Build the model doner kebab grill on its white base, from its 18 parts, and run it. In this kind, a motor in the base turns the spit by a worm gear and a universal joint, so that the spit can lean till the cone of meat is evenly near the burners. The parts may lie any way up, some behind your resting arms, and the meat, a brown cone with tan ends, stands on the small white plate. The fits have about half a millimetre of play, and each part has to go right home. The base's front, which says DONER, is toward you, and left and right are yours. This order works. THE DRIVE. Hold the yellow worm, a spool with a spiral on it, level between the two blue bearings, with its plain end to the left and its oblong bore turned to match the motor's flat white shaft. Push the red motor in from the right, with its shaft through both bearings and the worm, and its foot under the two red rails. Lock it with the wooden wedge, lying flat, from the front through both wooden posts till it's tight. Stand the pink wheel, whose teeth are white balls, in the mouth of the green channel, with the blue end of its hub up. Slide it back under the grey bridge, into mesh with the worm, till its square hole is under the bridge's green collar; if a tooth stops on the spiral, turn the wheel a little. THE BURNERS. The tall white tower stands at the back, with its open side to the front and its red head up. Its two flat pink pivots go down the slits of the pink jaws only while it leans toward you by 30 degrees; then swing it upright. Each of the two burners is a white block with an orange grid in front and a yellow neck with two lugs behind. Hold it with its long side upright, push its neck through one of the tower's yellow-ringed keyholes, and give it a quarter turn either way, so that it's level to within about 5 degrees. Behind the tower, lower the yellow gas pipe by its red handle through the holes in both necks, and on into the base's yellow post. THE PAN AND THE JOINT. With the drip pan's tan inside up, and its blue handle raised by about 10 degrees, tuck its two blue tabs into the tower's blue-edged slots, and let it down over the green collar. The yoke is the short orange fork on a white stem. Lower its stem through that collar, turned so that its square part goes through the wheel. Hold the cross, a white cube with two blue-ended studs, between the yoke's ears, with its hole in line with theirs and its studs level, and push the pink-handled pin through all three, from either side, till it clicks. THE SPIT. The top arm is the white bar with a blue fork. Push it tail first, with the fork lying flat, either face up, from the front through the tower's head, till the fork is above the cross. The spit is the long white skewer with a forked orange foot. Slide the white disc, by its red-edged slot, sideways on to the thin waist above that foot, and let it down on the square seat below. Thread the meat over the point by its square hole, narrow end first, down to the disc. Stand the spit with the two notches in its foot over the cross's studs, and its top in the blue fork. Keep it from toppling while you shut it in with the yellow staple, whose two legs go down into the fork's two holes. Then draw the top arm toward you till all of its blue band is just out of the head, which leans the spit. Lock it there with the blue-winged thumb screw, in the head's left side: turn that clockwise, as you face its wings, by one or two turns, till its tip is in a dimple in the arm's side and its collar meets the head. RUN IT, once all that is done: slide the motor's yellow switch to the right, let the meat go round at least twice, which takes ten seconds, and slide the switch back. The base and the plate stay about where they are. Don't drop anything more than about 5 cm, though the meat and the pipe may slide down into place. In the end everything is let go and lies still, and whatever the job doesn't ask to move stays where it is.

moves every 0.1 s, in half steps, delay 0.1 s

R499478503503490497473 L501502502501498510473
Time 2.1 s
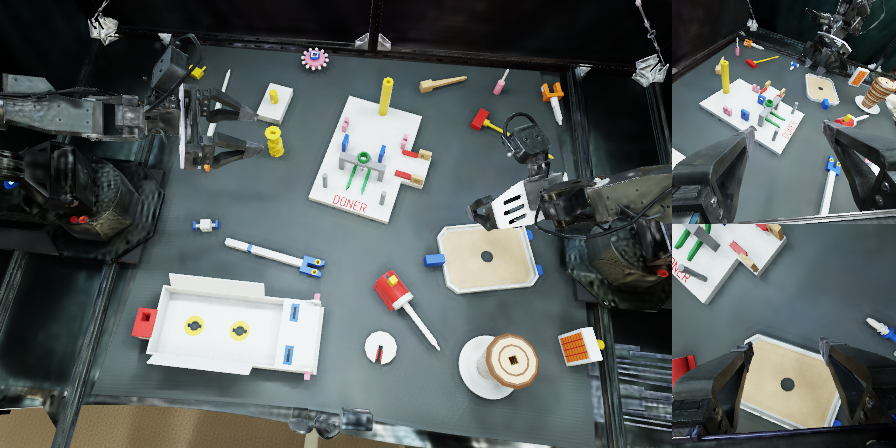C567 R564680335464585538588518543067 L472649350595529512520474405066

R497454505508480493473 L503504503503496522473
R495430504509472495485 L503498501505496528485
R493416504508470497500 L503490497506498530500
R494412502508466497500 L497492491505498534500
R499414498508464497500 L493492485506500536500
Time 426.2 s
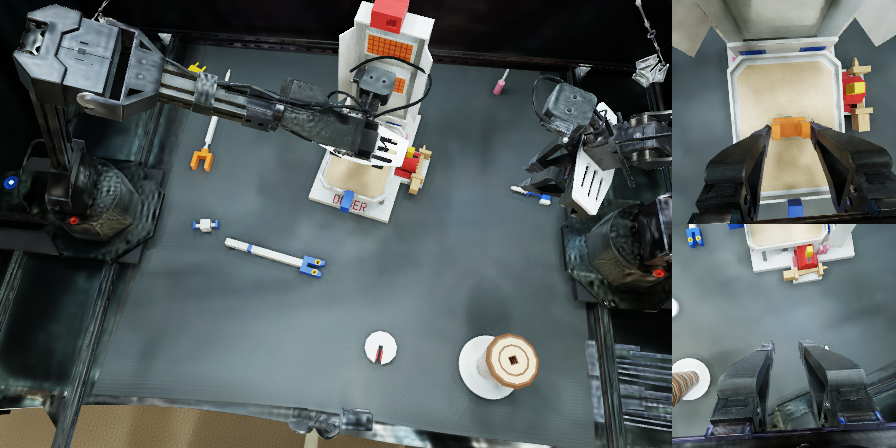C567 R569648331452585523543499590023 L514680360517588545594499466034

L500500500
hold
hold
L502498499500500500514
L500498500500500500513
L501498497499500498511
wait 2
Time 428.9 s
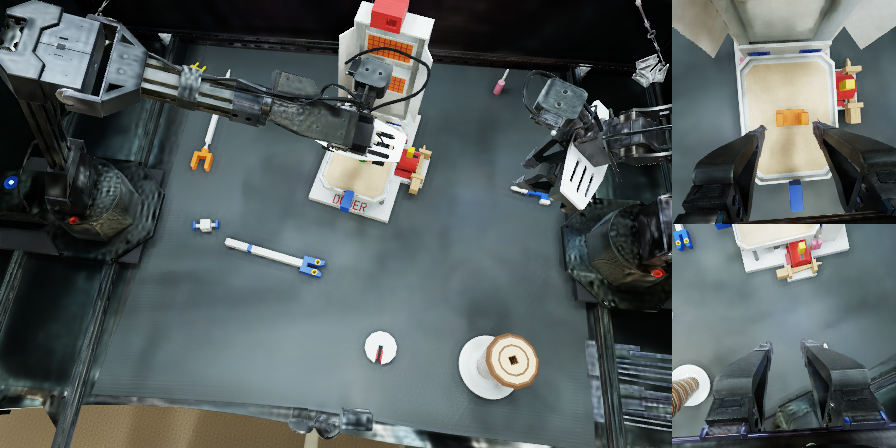C567 R568649334456586525549500587027 L513672358519587545594498466045

R487492536496526499500 L463450472498524501500
R486492540494528500500 L453456474497526503500
R489492542496528499500 L449458473497526503500
R489492548496530499500 L444460470497528503500
R491492547496530499500 L446462472499528503500
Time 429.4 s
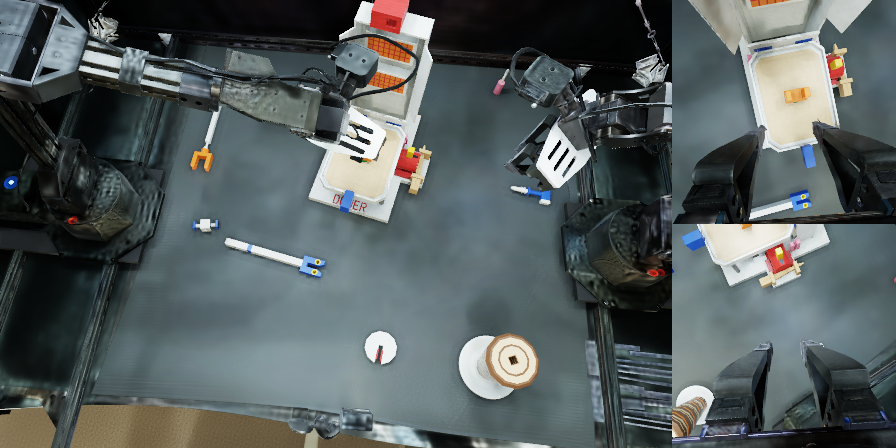C567 R566650341463588529564502577027 L504660353526588540587497451045

R492494551496532499500 L442466473499530503500
R491494556494534500500 L436470473499532504500
R491494549496528501500 L446476476499528503500
R495496554496530501500 L442482477499528503500
R496498558496534501500 L435486477501532504500
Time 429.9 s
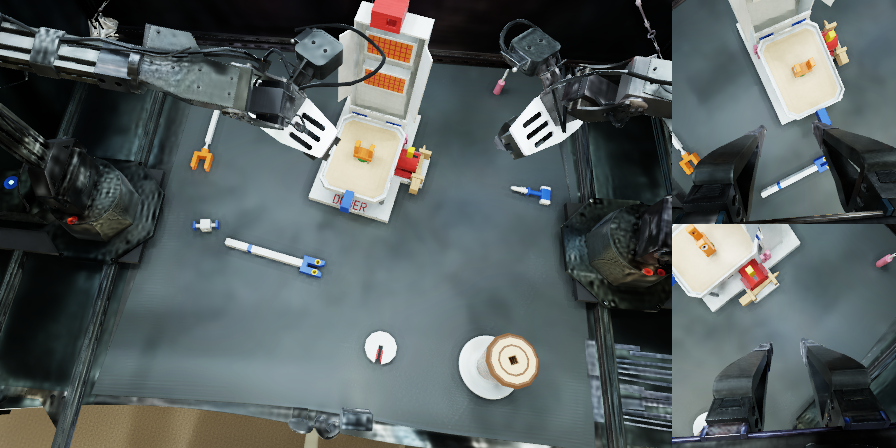C567 R565651351473591532580503560027 L491651349533588534575497434045

R496496552496530501500 L446492478501528504500
R499498555496530501500 L444498477501530504500
R501500561496534499500 L435500477501534502500
R505500553496530501500 L451502480501528502500
R507502559496532501500 L447506480503528501500
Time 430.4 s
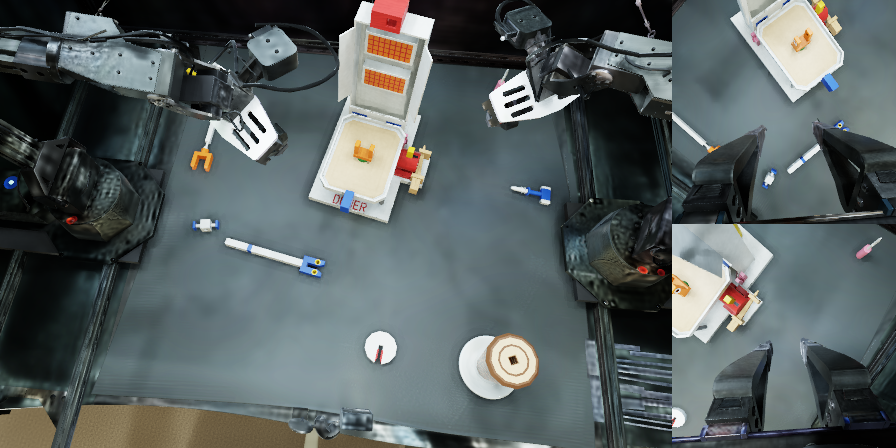C567 R565653362482593534592504539027 L477646346541587526559497419045

R510504566496536501500 L438510479503534503500
R507500552498528501500 L456510481503526501500
R513502557498530501500 L456516483503526501500
R513504565496536501500 L449520479504532501500
R525510582496544499500 L445520480504534501500
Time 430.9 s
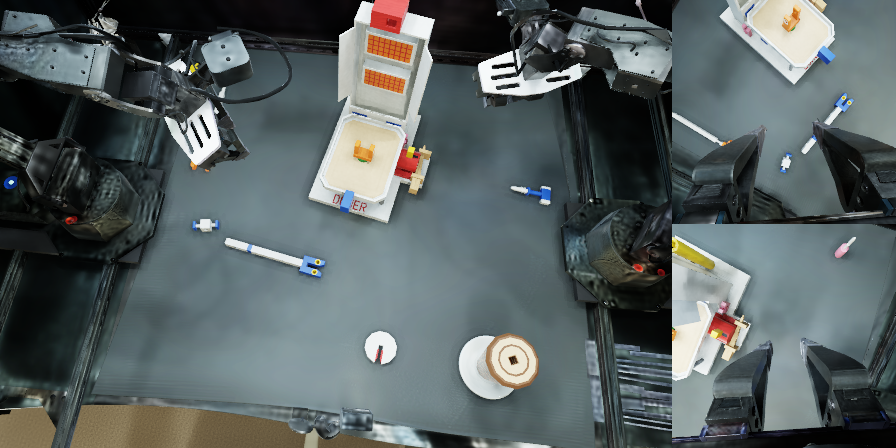C567 R566657373491594533599503517027 L465645343548585520542498409045

R530512585496544499500 L451522480504532501500
R521504556498530501500 L470522487503520503500
R522506554498530501500 L490520489501512504500
R527508561498534501500 L501516491500506506500
R524504553501528502500 L506514492500504506500
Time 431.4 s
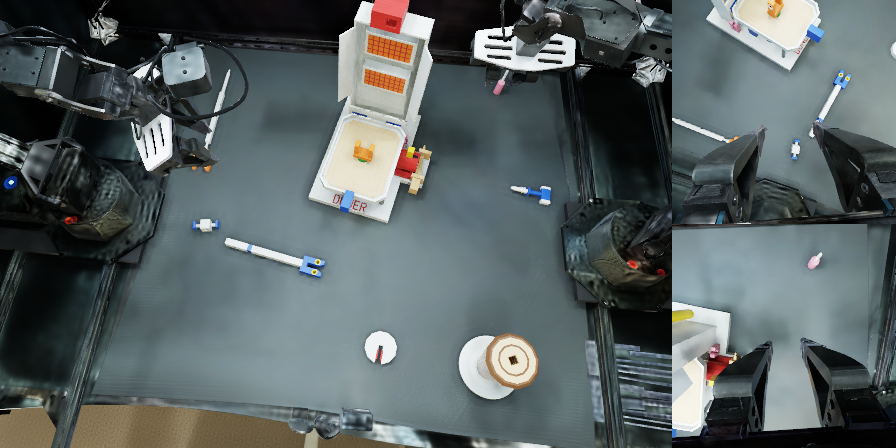C567 R571662386502596529599501489027 L456646341554583514527499404045

R532506557501528502500 L506516494501504508500
R533512561501532502500 L506514494502504506500
R530508553500528500500 L507510496
R534506550500528500500 L505508496
R530504547501524502500 L502504499
